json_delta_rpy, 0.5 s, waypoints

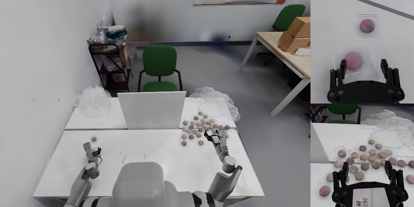R 422 -445 228, 96 0 -28, 1 -100 3, 70. L 411 420 51, 75 35 -56, 42 -91 0, 67. Camera -73 -46 1124, 66 -2 -75, -5 -100 -2

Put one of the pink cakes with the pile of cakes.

{"right": {"position": {"x": -0.1, "y": 0.0, "z": -0.2}}, "left": {"position": {"x": -2.0, "y": 26.2, "z": -0.9}, "rotation": {"roll": 0.2, "pitch": 0.1, "yaw": 3.7}, "grip": 0.97}}
